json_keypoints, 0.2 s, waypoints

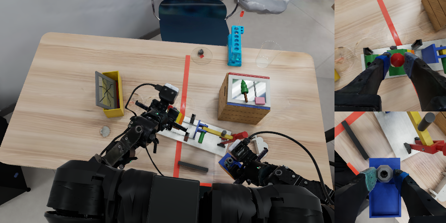R 161 -152 116, 36 44 -82, 77 -64 -1, 22. L 289 51 179, 64 -26 -72, -39 -92 -1, 17. Camera -6 22 863, 38 5 -92, 13 -99 0
{"right": {"points": [118.1, -204.6, 214.5, 144.8, -138.5, 115.7, 177.1, -165.1, 115.5]}, "left": {"points": [211.7, 82.9, 265.0, 281.7, 34.4, 178.4, 296.2, 68.6, 178.9]}}

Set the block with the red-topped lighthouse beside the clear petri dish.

{"right": {"points": [118.1, -204.5, 214.5, 153.2, -145.3, 115.7, 168.6, -158.0, 115.6]}, "left": {"points": [205.4, 116.3, 279.7, 274.5, 66.9, 194.4, 284.8, 84.0, 195.1]}}
